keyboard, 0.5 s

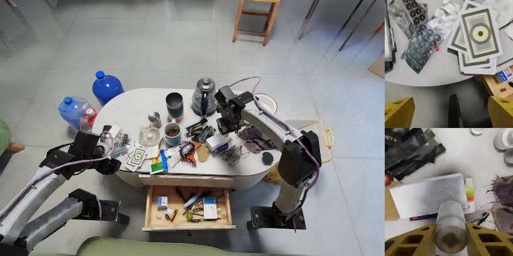R 145 773 431, -4 99 14, 93 -1 35, 24. L -342 787 298, 19 91 37, 89 0 -46, 66. Camera 901, -1 87 50, 100 1 0

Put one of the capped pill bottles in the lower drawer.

R> a36 f5 s62 q13 x6 L> x1
